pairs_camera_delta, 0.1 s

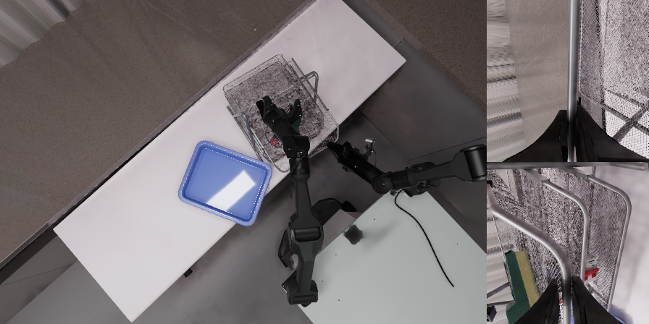R 315 -60 1148, -62 -58 52, 25 49 84, 10. L 60 -195 1069, -43 -65 62, 27 57 78, 4. Camera 1288, 0 -14 -99

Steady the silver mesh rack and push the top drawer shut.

R: position x=-9 y=-16 z=-3 rotation rx=-0.4 ry=-0.9 rz=+1.0 grip=-10 | L: position x=-5 y=-5 z=-3 rotation rx=+0.3 ry=-4.0 rz=+1.1 grip=-4
